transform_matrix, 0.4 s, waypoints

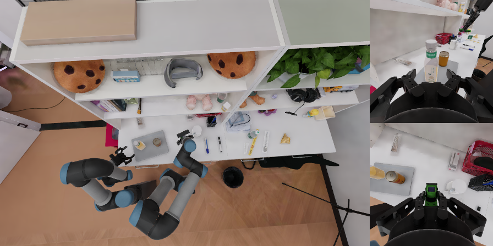R 373 -257 229, 36 11 -93, 29 -96 0, 35. L 346 191 159, 56 -72 -40, -79 -61 0, 85. Camera 123 -230 1553, 27 -4 -96, -14 -99 0
right matrix: 0.886 0.292 0.361 0.373 0.272 -0.956 0.106 -0.257 0.376 0.004 -0.926 0.229; gripper: 0.035
left matrix: 0.244 -0.792 0.559 0.346 -0.323 -0.610 -0.723 0.191 0.914 -0.004 -0.405 0.159; gripper: 0.085

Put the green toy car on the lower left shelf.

right matrix: 0.914 0.112 0.389 0.464 0.103 -0.994 0.044 -0.206 0.392 0.000 -0.920 0.367; gripper: 0.000
